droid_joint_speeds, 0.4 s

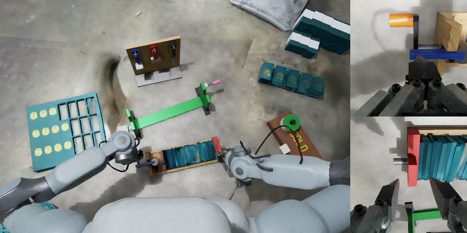R joints -12 26 -85 119 -84 9 -46, 246 -220 132, 27 9 -96, -25 97 2, 40. L joints 48 -44 31 -108 -126 23 -76, 218 156 113, -12 -2 -99, 19 -98 0, 0. Camera 126 -12 1329, 23 -1 -97, -3 -100 0

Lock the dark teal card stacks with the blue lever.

[-0.05, 0.13, 0.05, -0.09, 0.17, -0.07, -0.14, 0.61, 0.00, 0.00, 0.00, 0.00, 0.00, 0.00, 0.00, 1.00]
